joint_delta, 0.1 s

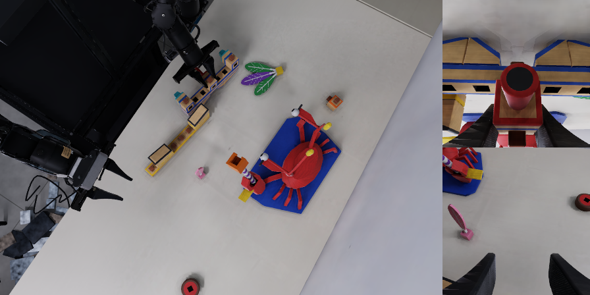R joints 13 38 -25 -2 31 3, 222 -268 220, 77 11 -63, 16 -99 2, 42. L joints -74 81 -24 74 38 57, 202 117 79, 63 -13 -77, 19 98 -1, 31. Camera 453 -195 964, -12 18 -98, 84 55 0

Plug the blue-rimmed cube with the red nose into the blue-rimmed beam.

R498492495508498490501 L501501497490500512469
